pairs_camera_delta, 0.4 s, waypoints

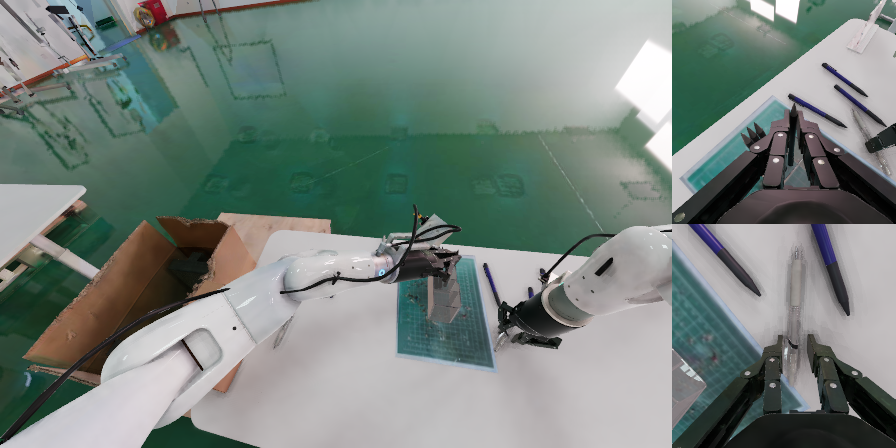R 419 266 622, 15 55 82, 70 53 -48, 25. L 291 82 630, 83 1 55, 45 57 -69, 8. Camera 707, -12 -65 -75

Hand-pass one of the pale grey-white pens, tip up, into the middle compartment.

R: position x=-3 y=+1 z=+4 rotation rx=+0.1 ry=-0.2 rz=+0.1 grip=-25 | L: position x=+3 y=+11 z=+12 rotation rx=-0.2 ry=+0.0 rz=-0.4 grip=-8
